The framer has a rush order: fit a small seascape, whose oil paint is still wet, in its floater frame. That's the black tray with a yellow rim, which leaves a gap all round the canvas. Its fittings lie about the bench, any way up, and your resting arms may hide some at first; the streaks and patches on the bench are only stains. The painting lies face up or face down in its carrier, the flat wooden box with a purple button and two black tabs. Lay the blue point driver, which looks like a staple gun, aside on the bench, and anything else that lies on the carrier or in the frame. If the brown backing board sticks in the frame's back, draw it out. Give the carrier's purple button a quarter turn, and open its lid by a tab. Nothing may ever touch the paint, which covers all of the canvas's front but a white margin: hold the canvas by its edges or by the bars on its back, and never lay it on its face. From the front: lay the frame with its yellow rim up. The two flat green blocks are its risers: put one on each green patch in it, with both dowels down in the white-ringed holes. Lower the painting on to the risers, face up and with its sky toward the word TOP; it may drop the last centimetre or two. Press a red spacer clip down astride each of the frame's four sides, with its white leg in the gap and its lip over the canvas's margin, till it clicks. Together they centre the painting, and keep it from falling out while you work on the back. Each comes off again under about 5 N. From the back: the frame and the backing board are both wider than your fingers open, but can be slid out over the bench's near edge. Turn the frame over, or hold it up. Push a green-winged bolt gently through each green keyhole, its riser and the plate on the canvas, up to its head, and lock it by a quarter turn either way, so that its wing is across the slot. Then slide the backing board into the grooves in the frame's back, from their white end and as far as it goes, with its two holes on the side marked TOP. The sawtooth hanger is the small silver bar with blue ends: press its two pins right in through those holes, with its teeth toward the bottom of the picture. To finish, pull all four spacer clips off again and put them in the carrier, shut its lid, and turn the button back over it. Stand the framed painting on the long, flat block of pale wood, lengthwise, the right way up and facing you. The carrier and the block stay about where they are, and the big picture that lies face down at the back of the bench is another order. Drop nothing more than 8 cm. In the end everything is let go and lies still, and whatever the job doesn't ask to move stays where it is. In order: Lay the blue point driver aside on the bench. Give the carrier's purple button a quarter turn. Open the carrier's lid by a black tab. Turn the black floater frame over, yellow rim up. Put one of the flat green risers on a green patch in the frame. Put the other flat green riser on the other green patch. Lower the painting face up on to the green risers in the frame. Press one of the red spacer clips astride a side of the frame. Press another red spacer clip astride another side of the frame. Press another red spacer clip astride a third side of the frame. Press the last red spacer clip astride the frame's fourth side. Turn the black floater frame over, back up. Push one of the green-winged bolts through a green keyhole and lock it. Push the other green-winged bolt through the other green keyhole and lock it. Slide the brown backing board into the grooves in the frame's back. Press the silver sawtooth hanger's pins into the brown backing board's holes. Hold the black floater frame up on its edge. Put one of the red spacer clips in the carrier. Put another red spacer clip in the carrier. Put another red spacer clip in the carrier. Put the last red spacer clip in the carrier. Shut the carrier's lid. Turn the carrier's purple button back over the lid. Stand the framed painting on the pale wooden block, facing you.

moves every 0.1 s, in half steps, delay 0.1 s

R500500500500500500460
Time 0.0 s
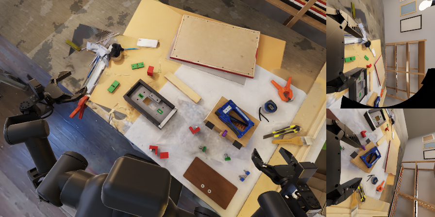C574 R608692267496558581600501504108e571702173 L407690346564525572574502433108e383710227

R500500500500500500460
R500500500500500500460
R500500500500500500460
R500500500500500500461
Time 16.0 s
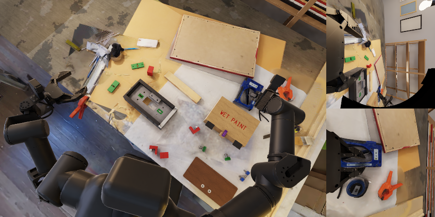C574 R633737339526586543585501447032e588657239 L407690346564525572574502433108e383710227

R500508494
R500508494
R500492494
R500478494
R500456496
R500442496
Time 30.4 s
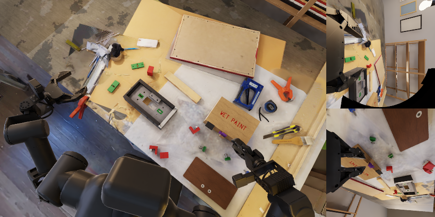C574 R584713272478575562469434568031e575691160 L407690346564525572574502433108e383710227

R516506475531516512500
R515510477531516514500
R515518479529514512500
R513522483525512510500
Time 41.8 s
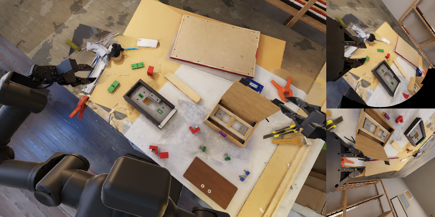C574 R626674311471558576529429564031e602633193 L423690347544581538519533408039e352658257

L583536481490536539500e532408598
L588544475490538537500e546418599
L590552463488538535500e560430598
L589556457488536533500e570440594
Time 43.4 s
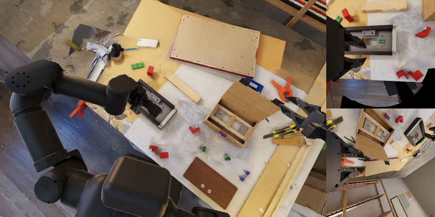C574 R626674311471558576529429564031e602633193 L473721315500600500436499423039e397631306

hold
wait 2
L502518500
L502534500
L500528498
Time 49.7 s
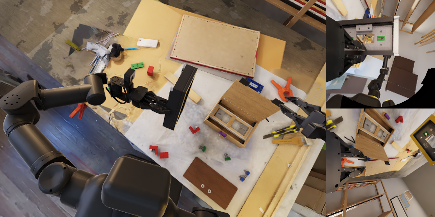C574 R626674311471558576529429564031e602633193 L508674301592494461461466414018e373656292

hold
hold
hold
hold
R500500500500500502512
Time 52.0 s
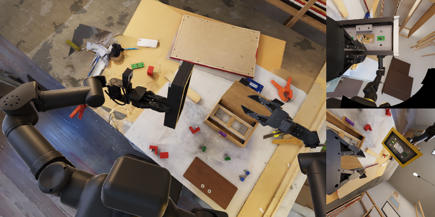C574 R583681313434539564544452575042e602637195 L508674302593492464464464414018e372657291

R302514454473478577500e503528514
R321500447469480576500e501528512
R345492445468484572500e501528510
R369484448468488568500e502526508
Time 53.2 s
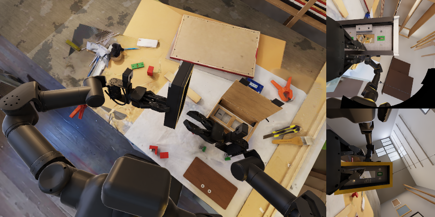C574 R523676295414476546536536586042e603647200 L508674302593492464464464414018e372657291

hold
R492498506
R483496511
R479496511
R481496509
R488498507
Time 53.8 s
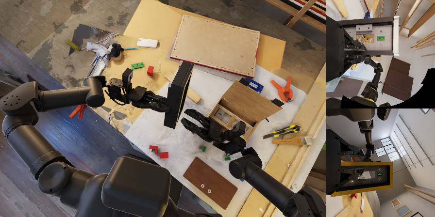C574 R519676297414476546536536586042e603647202 L508674302593492464464464414018e372657291

R488496505
R488498505
R488496505
R490498505
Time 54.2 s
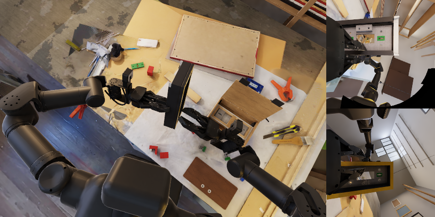C574 R517675298414476546536536586042e602647204 L508674302593492464464464414018e372657291

R490498505
R490498505
R492498504
R494498504
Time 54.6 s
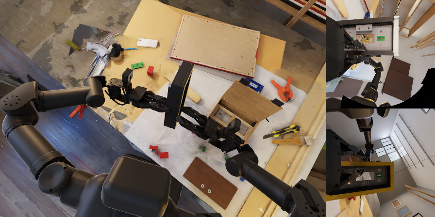C574 R515675299414476545536536586042e602646206 L508674302593492464464464414018e372657291

R494498504
R494498504
R494498504
R494498504
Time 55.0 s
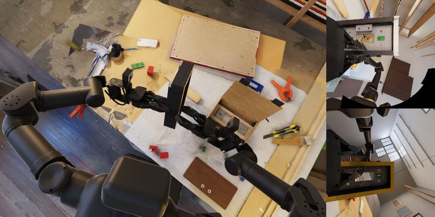C574 R514674300414476545536536586042e602646207 L508674302593492464464464414018e372657291

R494498504
R494500504
R494500504
R494498504
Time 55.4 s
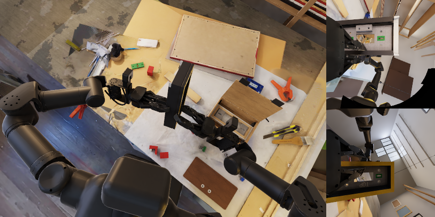C574 R513674300414476545536536586042e602646209 L508674302593492464464464414018e372657291

R494498504
R494498504
R498500502498500500460
R500500500498500500460
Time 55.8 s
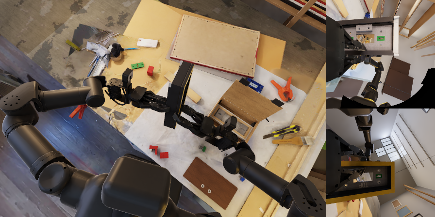C574 R512674301414476545535536586031e602646209 L508674302593492464464464414018e372657291

R500500500500500500469
R500500500500500500479
R500500500500500500479
R500500500500500500479
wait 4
L500502500500500500519
L500502500500500500519
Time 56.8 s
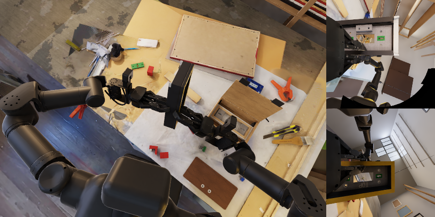C574 R512674301414476546536536586022e602646209 L508674302593492464464464414019e372657291

L500502500500500500516
L500502500500500500506
hold
hold
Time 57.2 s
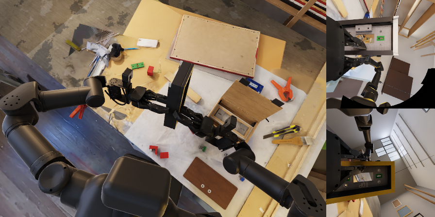C574 R512674301414476546536536586022e602646209 L508674302593491464464464414035e372657291

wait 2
L479504509
L459506516
L455484521500498502517
L459460518498498502517
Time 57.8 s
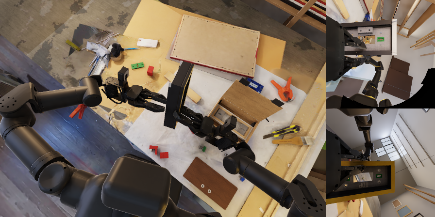C574 R512674301414476546536536586022e602646209 L502674305593492464464464414039e369655289

L477428509500500500512
L494416502502500500505
L500442498
L500480500
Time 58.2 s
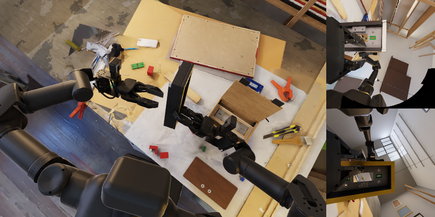C574 R512674301414476546536536586022e602646209 L499660306593492464464464414051e366651286

hold
hold
L500470500
L500440500
L500452498
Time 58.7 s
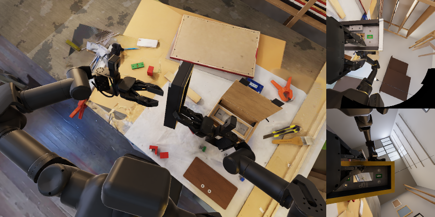C574 R512674301414476546536536586022e602646209 L499655306593492465464463414051e365650285

L500484498
hold
hold
L500508504502500502500e502500502
L503530518506500508500e509502511
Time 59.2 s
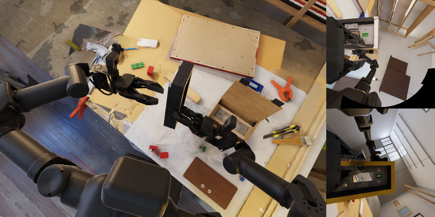C574 R512674301414476546536536586022e602646209 L499653306593492465464464414051e366649286

L508562539511502517500e521502523
L511590557515502525500e534504534
L507616577518500535500e542504541
L500636596522498541500e549504545
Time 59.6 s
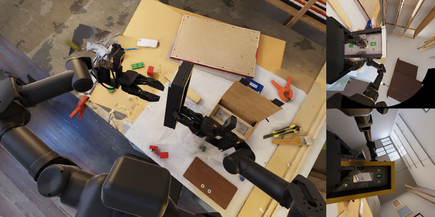C574 R512674301414476546536536586022e602646209 L500668315593510464469467411051e371649290

L489650614521496547500e559504548
L474658627521492553500e565504548
L458654638521490557500e571504546
L441642643520486559500e576504543
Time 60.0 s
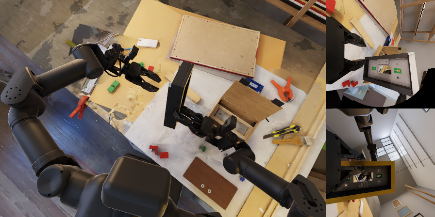C574 R512674301414476546536536586022e602646209 L494705343580554474486475404051e385650301

L427624644518484559500e578502539
L414602635517482557500e578502533
L408580627517478555500e575500527
L409554611515478549500e569500520
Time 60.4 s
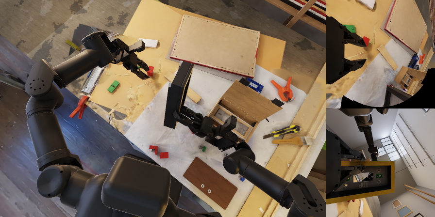C574 R512674301414476546536536586022e602646209 L475728373551586493508487401051e399651308

L416532589512480541500e561500516
L430516570510482533500e551500511
L447508549509488525500e540500506
L472502526505494514500e526500504
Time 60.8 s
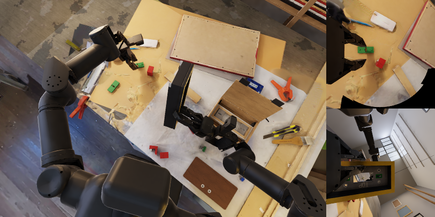C574 R512674301414476546536536586022e602646209 L461733387530595504521498402051e409651310

L489500509502496506500e512500503
hold
hold
L504498502
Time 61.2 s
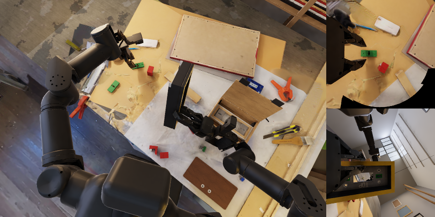C574 R512674301414476546536536586022e602646209 L458733389525597506524500403051e411651311

L504498502
hold
hold
hold
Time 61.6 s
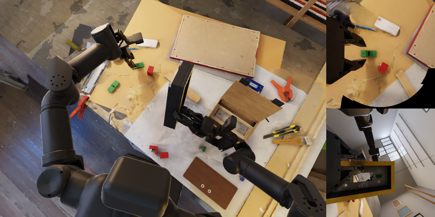C574 R512674301414476546536536586022e602646209 L458733389525597506524500403051e411651311

R500470500
R500440500
R502452500
R502478500
hold
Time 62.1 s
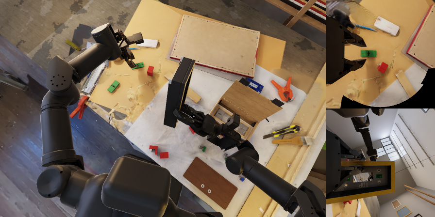C574 R512666301414476545535536586022e602643206 L458733389525597506524500403051e412651311

hold
R488504497500496496490e500498506
R457512489501486488490e496488526
R415524477504470474490e489472555
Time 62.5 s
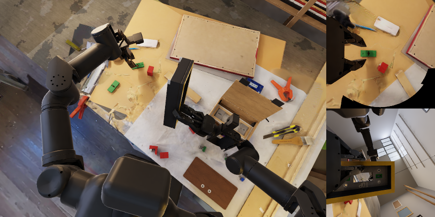C574 R508668300412479542533535588022e601641209 L458733389525597506524500403051e412651311

R386542463504458460490e479456577
R377564449507450448490e466442592
R385586439510446436490e452430599
R412606439514446429490e436420600
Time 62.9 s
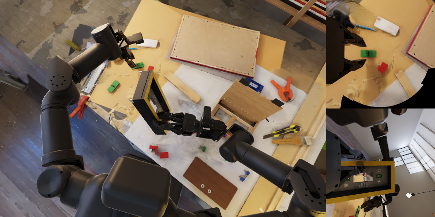C574 R484683289401514508511524596022e594631225 L458733389525597506524500403051e412651311

R443616446519448423490e420412595
R480620465523452419490e407412585
R511612487527456421490e397414572
R533596510531462426490e394424556
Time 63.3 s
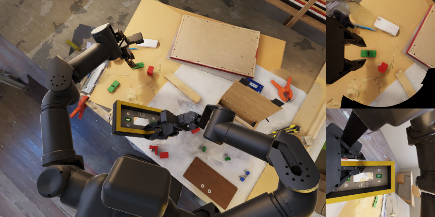C574 R478705280422561483488512599022e580616241 L458733389525597506524500403051e412651311

R544574527530468434490e399434542
R544550537527474446490e412448529
R538532536522480459490e431464518
R523514525513490477490e459478508
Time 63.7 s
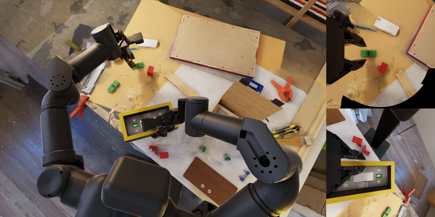C574 R488721285464592486468502595022e561604249 L458733389525597506524500403051e412651311

R507502514506496492490e484492503
R502500508
R500500506
R502500504
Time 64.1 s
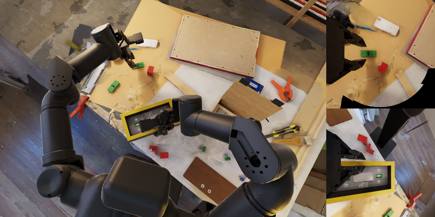C574 R489721287467594488467500594022e557602250 L458733389525597506524500403051e412651311

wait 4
R500508502
R500516502
R500520500
R500518500e519530511
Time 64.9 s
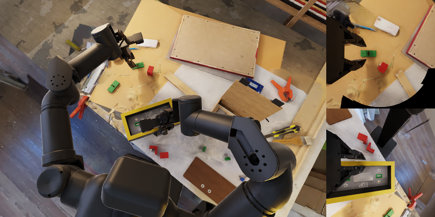C574 R489723287467594489467500594022e558604251 L458733389525597506524500403051e412651311

R500516500e523532509
R494512498
R494512498
R498512500
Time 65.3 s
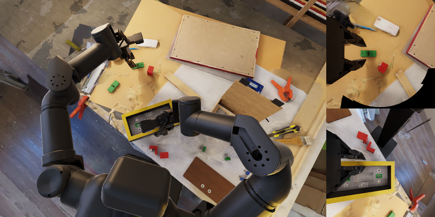C574 R489726287467594488467500594022e560607253 L458733389525597506524500403051e412651311

R500510500e516524505
R500510500e520526505
R494506498
R496506496
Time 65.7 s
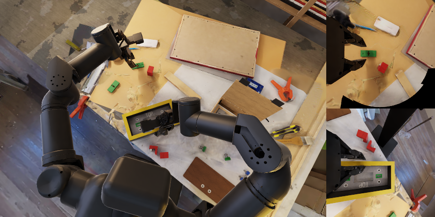C574 R489728287467594489467500594022e562611253 L458733389525597506524500403051e412651311

R498508498
R498508500
R500508500500500498490e514522505
R502510500e516524503
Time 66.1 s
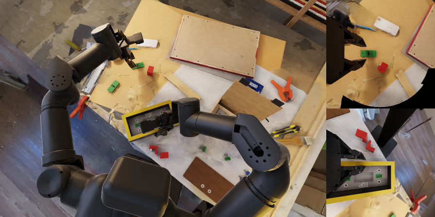C574 R490730288469594489467500594022e563612254 L458733389525597506524500403051e412651311

R494506496
R496506498
R498506500
R498508500
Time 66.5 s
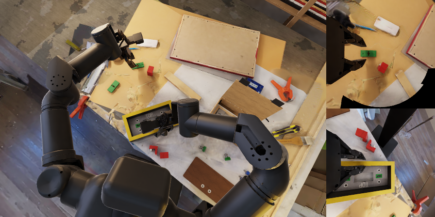C574 R489731287468594489467500594022e565615255 L458733389525597506524500403051e412651311

R500506500e510518503
R500504500e510516501
R496500498
hold
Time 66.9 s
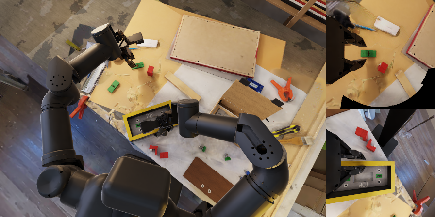C574 R489732287468594489467500594022e566617255 L458733389525597506524500403051e412651311

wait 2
R498500498500500500515
R498500500500500500515
R500500500500500500512
R500502500500500500505
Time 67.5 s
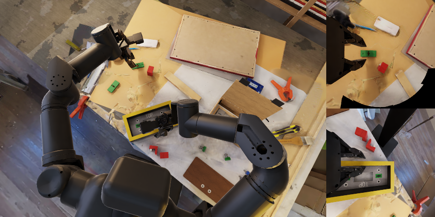C574 R489732287468594489467500594033e566617255 L458733389525597506524500403051e412651311

hold
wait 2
R500484500
R500468500
R500446502
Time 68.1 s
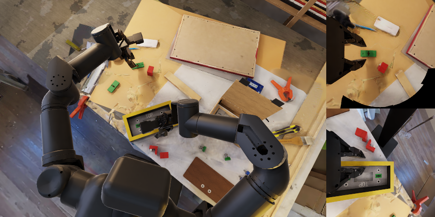C574 R489730287468594489467500594035e566616254 L458733389525597506524500403051e412651311

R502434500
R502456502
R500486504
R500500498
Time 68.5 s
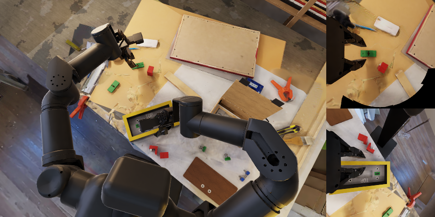C574 R489720287468594489467499594035e567611251 L458733389525597506524500403051e412651311

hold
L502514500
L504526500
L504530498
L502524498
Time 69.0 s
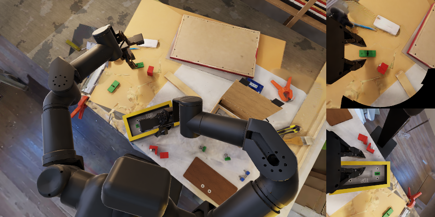C574 R489720287468594489467500594035e567611251 L459735390525597506523500403051e413652311

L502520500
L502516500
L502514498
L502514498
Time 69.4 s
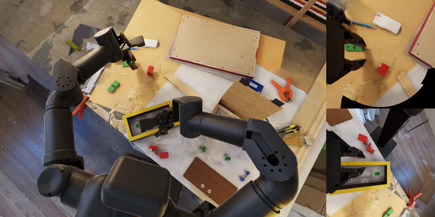C574 R489721287468594489467500594035e567611251 L459739390525597506523500403051e414654311

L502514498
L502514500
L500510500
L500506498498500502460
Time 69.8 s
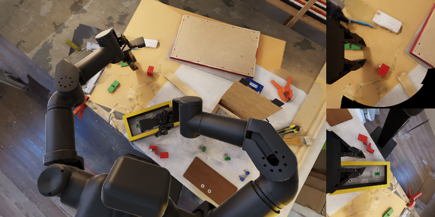C574 R489721287468594489467500594035e567611251 L460741390525597506523500403051e415655311

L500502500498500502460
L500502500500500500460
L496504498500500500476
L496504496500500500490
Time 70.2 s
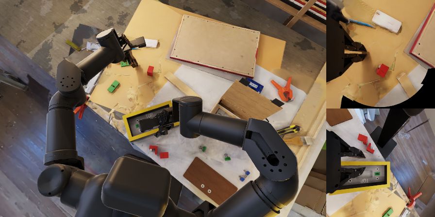C574 R489721287468594489467500594035e567611251 L460741390525597506523500403000e416655311

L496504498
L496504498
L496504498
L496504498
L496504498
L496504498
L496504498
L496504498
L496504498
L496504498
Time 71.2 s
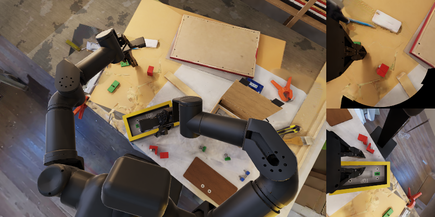C574 R489721287468594489467500594035e567611251 L460741390525597506523500403000e416655311

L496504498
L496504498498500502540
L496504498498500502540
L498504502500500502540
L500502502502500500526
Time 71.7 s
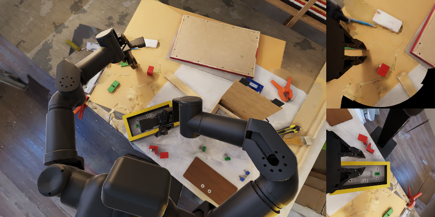C574 R489721287468594489467500594035e567611251 L459741390525597505524499403038e416655311

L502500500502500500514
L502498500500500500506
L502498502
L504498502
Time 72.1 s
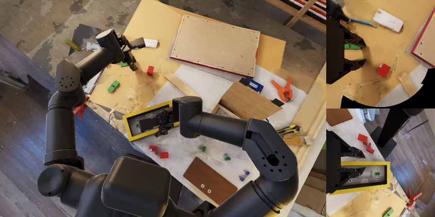C574 R489721287468594489467500594035e567611251 L459742389524597506524500403051e416655311

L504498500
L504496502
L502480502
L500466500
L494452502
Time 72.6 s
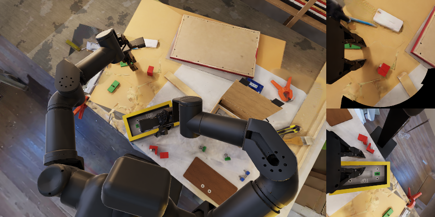C574 R489721287468594489467500594035e567611251 L459740389524597505524499403051e415654311

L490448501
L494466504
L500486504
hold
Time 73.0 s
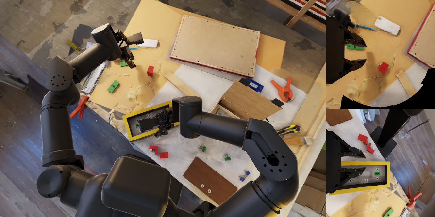C574 R489721287468594489467500594035e567611251 L458733389525597505524499403051e412651311

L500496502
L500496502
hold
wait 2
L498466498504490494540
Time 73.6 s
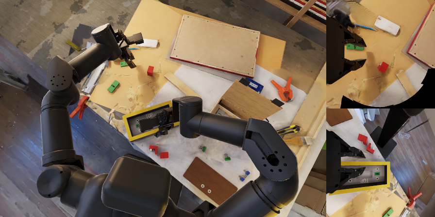C574 R489721287468594489467500594035e567611251 L458733389525597506523500403051e409650310

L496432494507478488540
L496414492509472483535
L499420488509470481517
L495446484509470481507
